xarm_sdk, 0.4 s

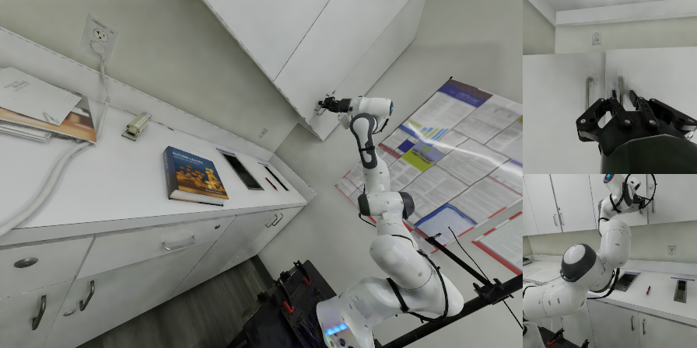R 746 -277 594, 92 -13 -37, 14 99 0, 37. Camera 241 692 357, 46 -84 -29, -60 -53 60
arm.set_servo_cartesian([746.0, -277.1, 594.1, -179.6, 68.2, 172.3])
arm.set_gripper_position(358)

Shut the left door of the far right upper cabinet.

arm.set_servo_cartesian([741.3, -279.0, 589.6, -179.2, 67.6, 172.5])
arm.set_gripper_position(351)
